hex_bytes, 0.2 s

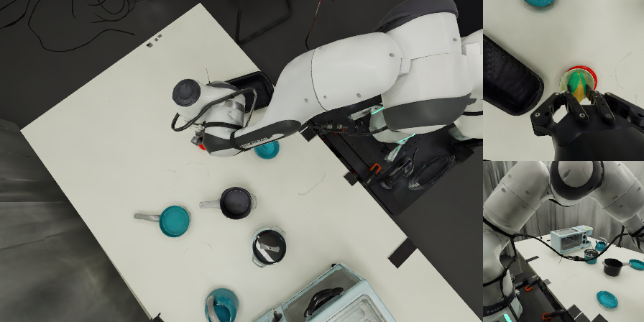R -128 822 221, 0 100 0, -52 0 -86, 37. Camera 869, 0 99 14, 100 0 0

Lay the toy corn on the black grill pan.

7FC7E96CA7FC7F97FFFD8
